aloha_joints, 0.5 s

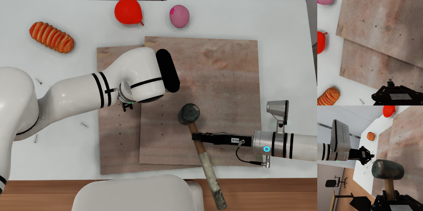R joints 8 79 45 64 -33 61 -56, 231 -139 121, 15 88 -44, 17 -46 -87, 24. L joints -81 -113 146 54 -64 -81 -3, 352 67 82, 16 23 -96, -93 -30 -23, 1. Camera 144 -11 881, 22 -3 -98, -2 -100 3
[-1.418, -1.969, 2.548, 0.940, -1.110, -1.415, -0.054, 0.02, 0.138, 1.387, 0.789, 1.119, -0.573, 1.063, -0.974, 0.38]

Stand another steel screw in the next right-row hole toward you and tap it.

[-0.645, -1.695, 2.668, 1.449, -0.648, -0.341, -0.235, 0.00, 0.138, 1.387, 0.789, 1.119, -0.573, 1.063, -0.974, 0.00]
